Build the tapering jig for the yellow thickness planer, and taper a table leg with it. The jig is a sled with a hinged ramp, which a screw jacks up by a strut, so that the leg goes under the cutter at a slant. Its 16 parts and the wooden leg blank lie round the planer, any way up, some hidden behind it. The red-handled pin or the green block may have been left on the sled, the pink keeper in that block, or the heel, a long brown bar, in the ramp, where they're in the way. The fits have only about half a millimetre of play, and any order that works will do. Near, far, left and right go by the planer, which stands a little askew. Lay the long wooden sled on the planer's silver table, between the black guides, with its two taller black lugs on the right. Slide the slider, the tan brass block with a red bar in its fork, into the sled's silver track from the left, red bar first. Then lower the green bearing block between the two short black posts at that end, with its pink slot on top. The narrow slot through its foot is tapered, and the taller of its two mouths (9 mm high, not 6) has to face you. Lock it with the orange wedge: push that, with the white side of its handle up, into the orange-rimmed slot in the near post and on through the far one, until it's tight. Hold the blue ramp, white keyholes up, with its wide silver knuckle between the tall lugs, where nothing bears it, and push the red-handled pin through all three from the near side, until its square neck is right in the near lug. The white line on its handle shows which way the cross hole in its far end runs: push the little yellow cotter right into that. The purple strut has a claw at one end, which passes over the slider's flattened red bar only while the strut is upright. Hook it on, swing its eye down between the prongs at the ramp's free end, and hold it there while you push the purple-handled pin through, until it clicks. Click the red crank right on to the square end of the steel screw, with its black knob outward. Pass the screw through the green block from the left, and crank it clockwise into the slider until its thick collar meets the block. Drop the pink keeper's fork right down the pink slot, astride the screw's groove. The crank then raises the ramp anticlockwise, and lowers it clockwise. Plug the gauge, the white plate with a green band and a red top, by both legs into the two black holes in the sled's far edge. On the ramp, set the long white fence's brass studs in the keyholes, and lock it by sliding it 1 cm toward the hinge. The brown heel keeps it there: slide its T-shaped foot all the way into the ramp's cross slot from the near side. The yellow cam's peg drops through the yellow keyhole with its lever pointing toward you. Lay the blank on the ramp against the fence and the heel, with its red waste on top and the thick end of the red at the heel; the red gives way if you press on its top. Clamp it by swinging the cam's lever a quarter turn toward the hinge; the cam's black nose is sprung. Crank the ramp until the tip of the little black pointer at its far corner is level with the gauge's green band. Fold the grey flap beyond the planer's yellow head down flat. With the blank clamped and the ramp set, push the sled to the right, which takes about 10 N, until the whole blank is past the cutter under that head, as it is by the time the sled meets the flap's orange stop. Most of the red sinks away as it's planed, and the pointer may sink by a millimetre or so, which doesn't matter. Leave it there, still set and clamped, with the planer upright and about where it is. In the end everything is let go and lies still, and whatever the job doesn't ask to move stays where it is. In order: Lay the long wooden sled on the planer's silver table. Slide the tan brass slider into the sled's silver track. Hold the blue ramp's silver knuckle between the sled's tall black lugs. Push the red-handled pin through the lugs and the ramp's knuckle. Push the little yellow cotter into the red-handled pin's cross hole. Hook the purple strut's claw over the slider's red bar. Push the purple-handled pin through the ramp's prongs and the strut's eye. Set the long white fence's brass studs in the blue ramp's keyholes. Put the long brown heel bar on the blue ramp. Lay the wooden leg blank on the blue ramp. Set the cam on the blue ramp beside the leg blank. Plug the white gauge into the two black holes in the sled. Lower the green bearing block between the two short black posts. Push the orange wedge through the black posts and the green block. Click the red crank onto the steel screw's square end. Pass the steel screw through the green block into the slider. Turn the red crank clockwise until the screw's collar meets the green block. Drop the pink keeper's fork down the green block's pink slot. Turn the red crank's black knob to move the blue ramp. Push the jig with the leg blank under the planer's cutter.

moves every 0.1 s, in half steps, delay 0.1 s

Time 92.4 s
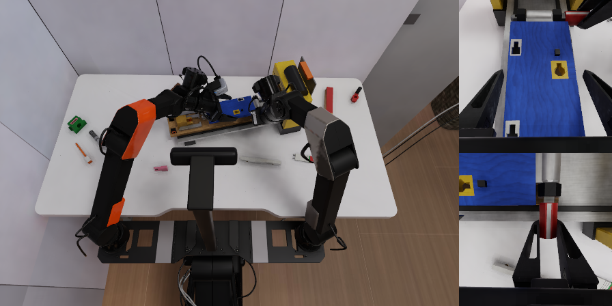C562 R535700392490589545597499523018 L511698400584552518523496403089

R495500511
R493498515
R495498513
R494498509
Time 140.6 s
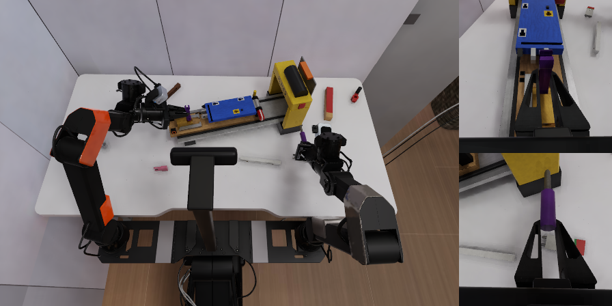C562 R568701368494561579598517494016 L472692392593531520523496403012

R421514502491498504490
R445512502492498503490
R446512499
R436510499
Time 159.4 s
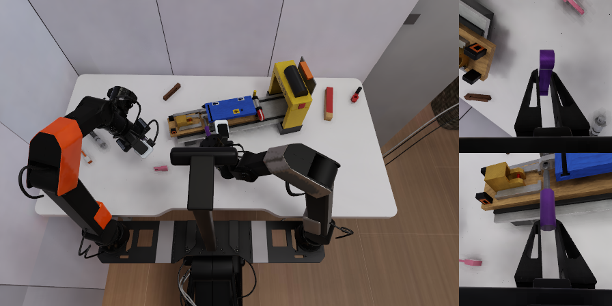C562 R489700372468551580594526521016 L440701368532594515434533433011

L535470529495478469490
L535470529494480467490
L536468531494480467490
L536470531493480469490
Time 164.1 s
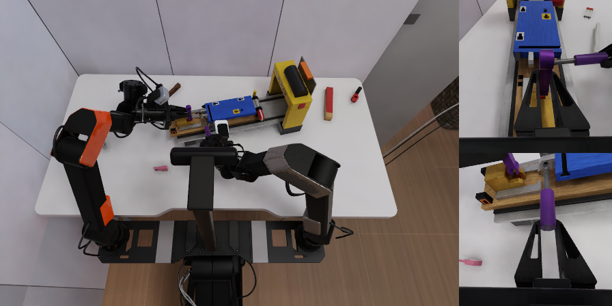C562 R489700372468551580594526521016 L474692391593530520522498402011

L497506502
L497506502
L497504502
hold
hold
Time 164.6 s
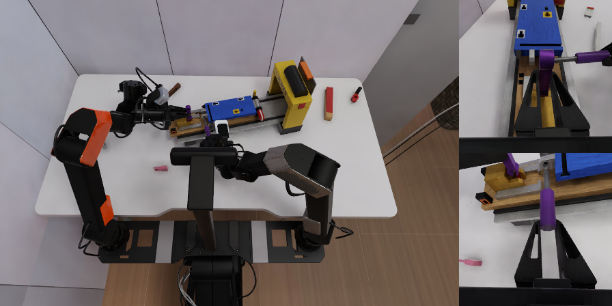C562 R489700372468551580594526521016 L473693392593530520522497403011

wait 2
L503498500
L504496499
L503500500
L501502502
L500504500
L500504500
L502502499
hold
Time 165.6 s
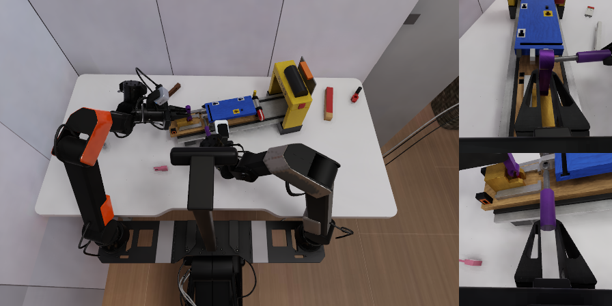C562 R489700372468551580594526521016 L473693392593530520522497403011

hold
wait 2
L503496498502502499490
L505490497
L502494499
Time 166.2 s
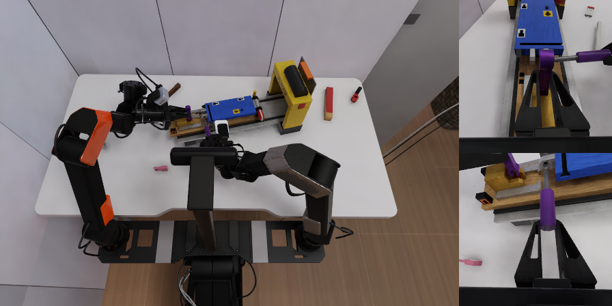C562 R489700372468551580594526521016 L474693392593530520522498402012

L500500500
L500504500
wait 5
L500504500
L499510498
L499514498
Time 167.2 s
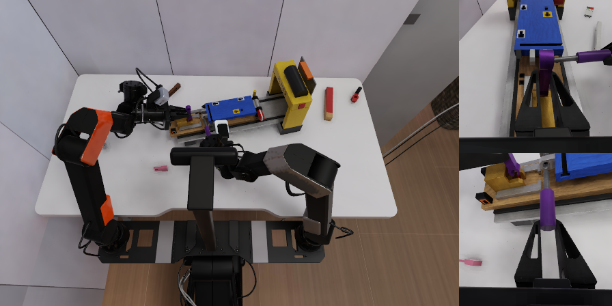C562 R489700372468551580594526521016 L474693392594529520521498402012

L499514498
L499516498
L500518497
L500518497
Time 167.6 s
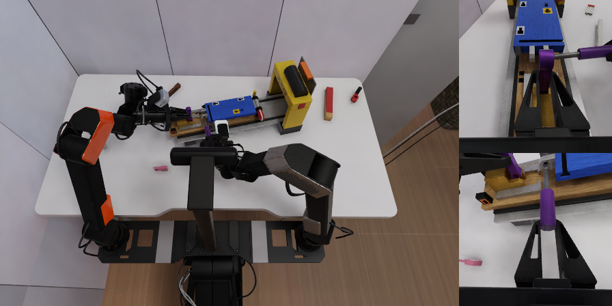C562 R489700372468551580594526521016 L474695392594529520521499402012

L500520500
L500524500
L499522498494498502490
L499520498492498503490
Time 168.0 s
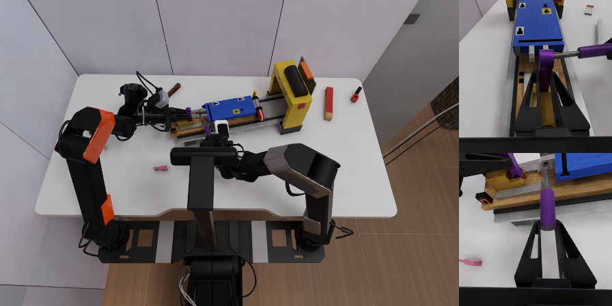C562 R489700372468551580594526521016 L474697392594528520521500402012

L500510497
L500504497
L500504497
L500504497
L500504497
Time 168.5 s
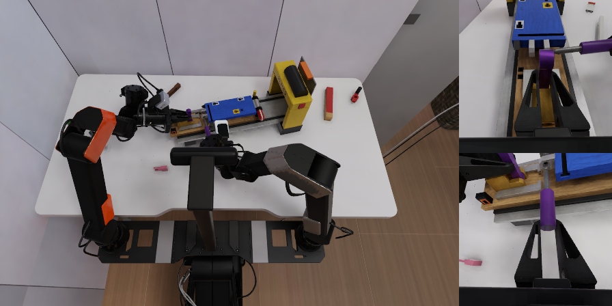C562 R489700372468551580594526521016 L474698392594529520521499402012

hold
hold
hold
hold
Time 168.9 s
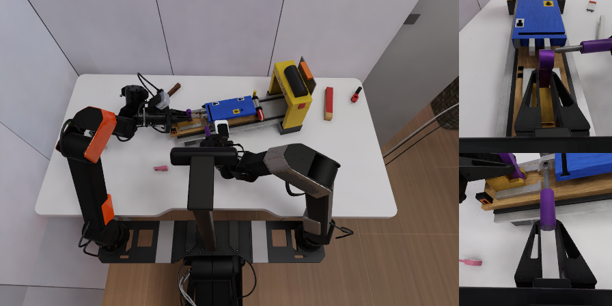C562 R489700372468551580594526521016 L474698392593529520522498402012

hold
L504500502496500512507
L507496503493498522500
L508496501492498527500
L508496501494500526500
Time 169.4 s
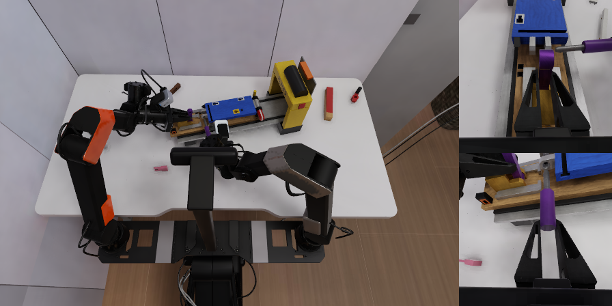C562 R489700372468551580594526521016 L474698392589541520523497403012

L508498501494502526500
L508500501492502527500
L508500501492502527500
L511500502494502526500
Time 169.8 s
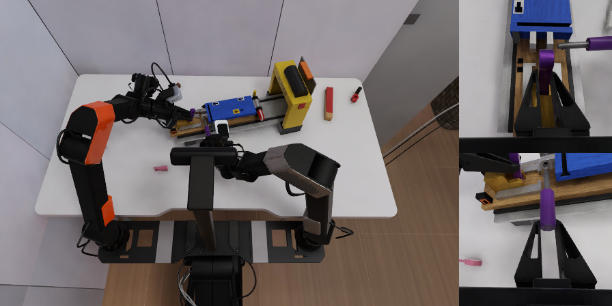C562 R489700372468551580594526521016 L475699392578560517524496403012

L511502502494502526500
L511502502494502526500
L511502502495500518500
L512504504495500511500
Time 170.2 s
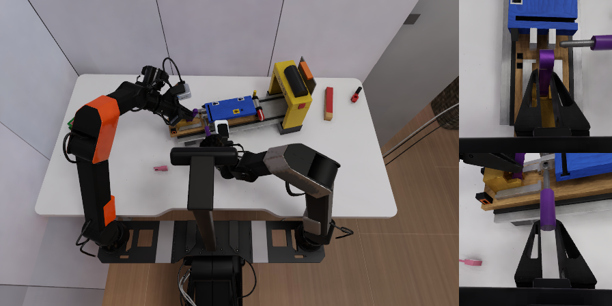C562 R489700372468551580594526521016 L476700393566573515526496403012

L512504504497502507500
L511506502497502507500
L511504502
L511504502
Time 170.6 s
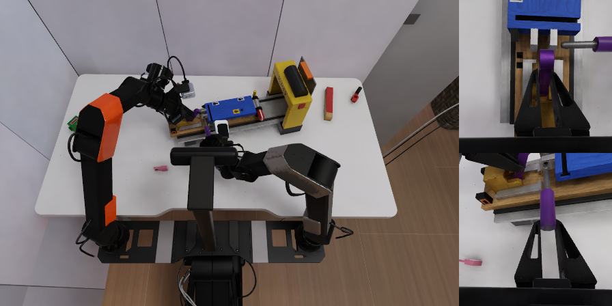C562 R489700372468551580594526521016 L476700393563577513526496404012

L508502501
L508502501
L508502501
L506502501
L506502501
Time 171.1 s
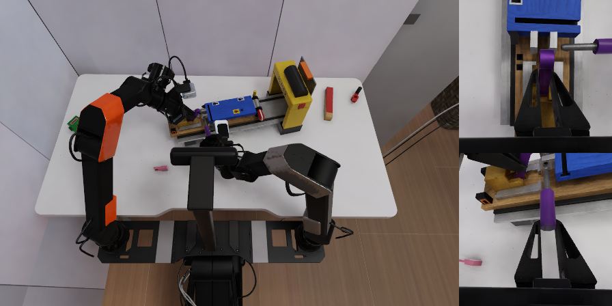C562 R489700372468551580594526521016 L477700393563577513526496403012

L503502500
hold
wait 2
L503504500499500506500
L506506501500502510500
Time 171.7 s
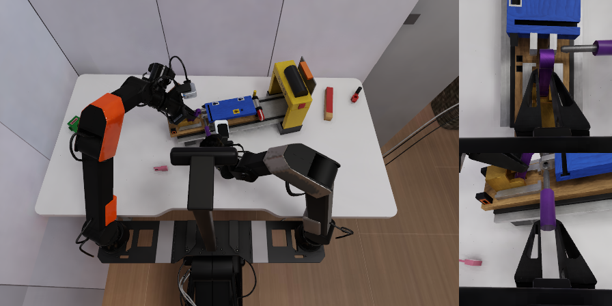C562 R489700372468551580594526521016 L477700393562577513525496403012

L506504501500502510500
L503506500497500507500
L501506502
L498504501501500504500
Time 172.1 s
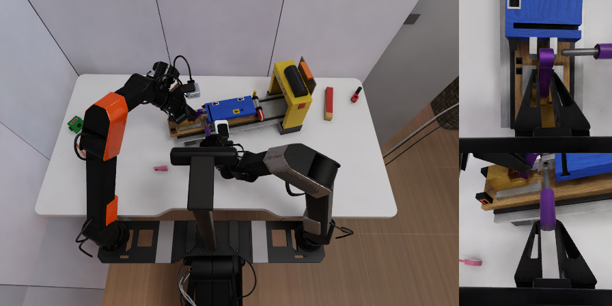C562 R489700372468551580594526521016 L478701393559580512525496403012

L498504501
L499504498
L498502497
L498502497
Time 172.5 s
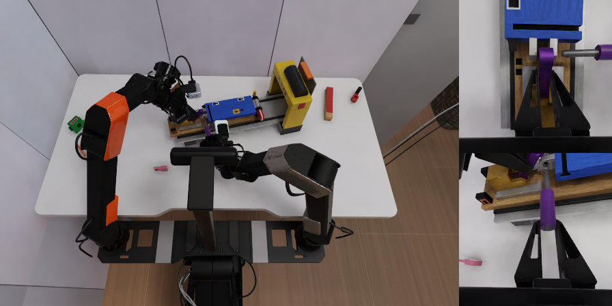C562 R489700372468551580594526521016 L479701393559580512525497403012

L496502498
L497502500
L496502501500500503500
L496502501
L497502502498500504500
L497502502
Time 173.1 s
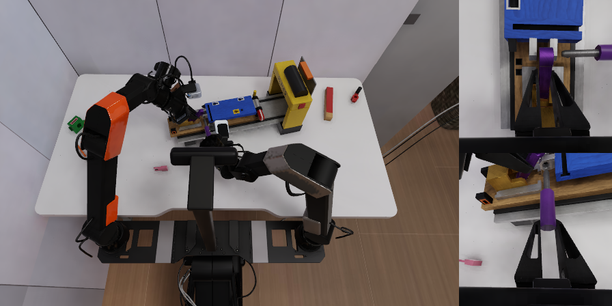C562 R489700372468551580594526521016 L479701393558581512525496403012

L497502502
L498502504
L497502502
L497502500
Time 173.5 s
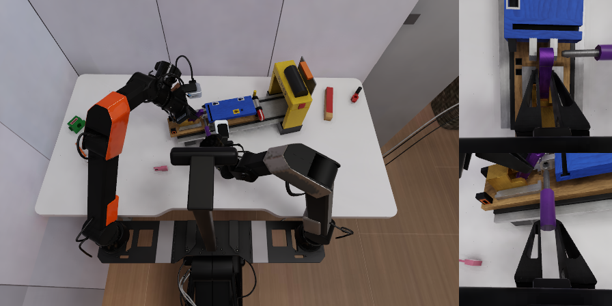C562 R489700372468551580594526521016 L479701393558581511524496403012

L500504500
L502504499501498504500
L502506499499498506500
L503508500499500506500
L504512499496500512500
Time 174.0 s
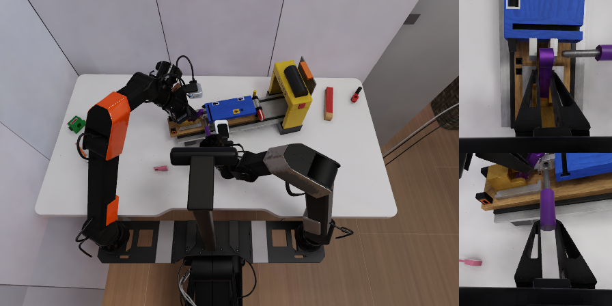C562 R489700372468551580594526521016 L479701393556582512525497403012

L506516501495500521500
L506516501495500513500
L507514500
L504514499
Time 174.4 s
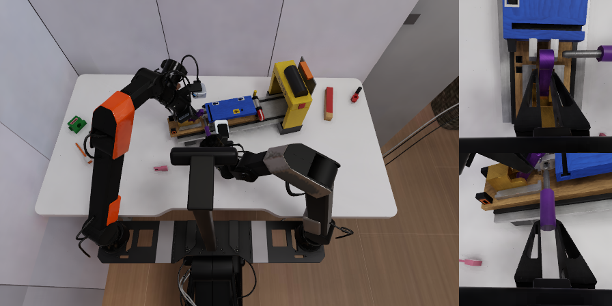C562 R489700372468551580594526521016 L479701393549587511526498403012

L506514501
L504514499
L504514499
L504514499
L504514499
L504514499
L504514499
L504514499
L504514499
L504514499
L501504502501502492500
L497492502503502481500
L494494502502500486500
L492496503
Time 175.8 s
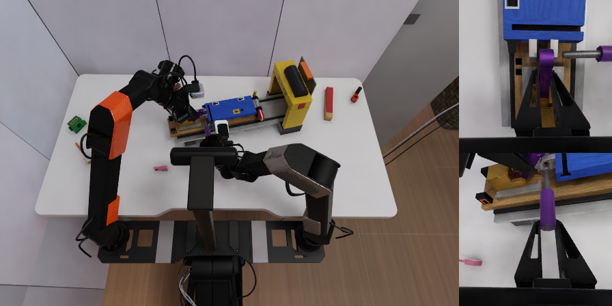C562 R489700372468551580594526521016 L479701393555583511524497403012

L497496502500498507500
L500500503497498517500
L500502503498500511500
hold
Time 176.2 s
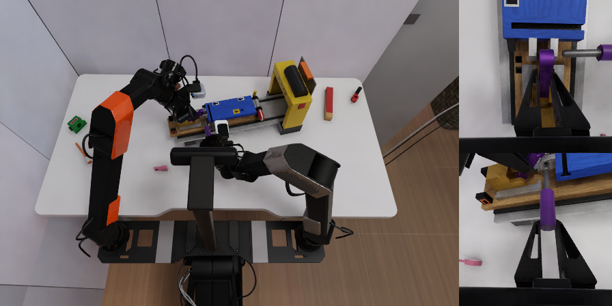C562 R489700372468551580594526521016 L479701393549586511525498403012

hold
L499500506
L499502506
L499504506
L496504505
L496504505
L500502503
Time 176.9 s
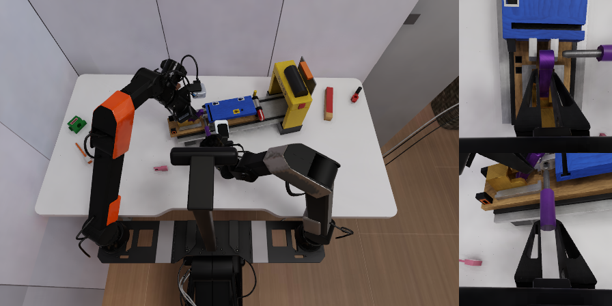C562 R489700372468551580594526521016 L479701393550586510525497403012

L503502500500500497500
hold
L500502500
L500504500
